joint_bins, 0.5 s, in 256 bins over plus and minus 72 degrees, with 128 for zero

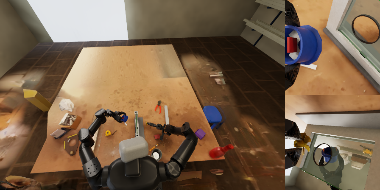R joints 92 -133 -37 -83 32 -1 -52, 491 -139 106, 44 88 -17, -19 28 94, 15. L joints -69 37 -78 -57 -2 -26 -56, 578 137 96, 13 -52 -85, -74 52 -43, 70. Camera -49 -51 1307, 63 -3 -78, -6 -100 -1

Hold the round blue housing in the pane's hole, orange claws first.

148 106 114 153 113 121 110 0 144 125 140 133 172 140 116 159
